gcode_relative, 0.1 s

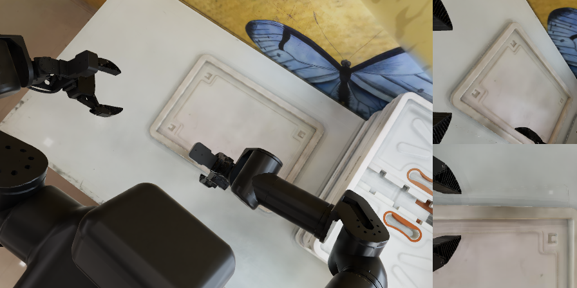R 249 63 41, 1 37 -93, 100 -1 1, 58. L 278 381 202, 39 -48 -79, -77 -64 1, 104. Camera 147 -29 1157, 16 10 -98, 55 -83 0

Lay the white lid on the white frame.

T1 G91 G1 X-1.9 Y-0.8 Z-4.3 A-0.1 B0.2 C-0.2 S57.8
T2 G91 G1 X0.0 Y0.0 Z0.0 A0.0 B0.0 C0.0 S103.0
